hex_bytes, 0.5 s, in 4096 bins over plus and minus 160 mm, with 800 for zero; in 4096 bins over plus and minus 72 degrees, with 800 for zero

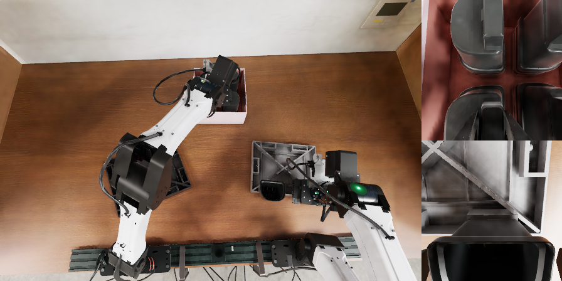R 294 711 114, 1 99 16, 100 0 -9, 95. L 1 669 435, -1 83 56, 100 1 -1, 19. Camera 794, -1 93 37, 100 1 0

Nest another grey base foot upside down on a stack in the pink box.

80080080080080080000096981A60C7EE8277F793C
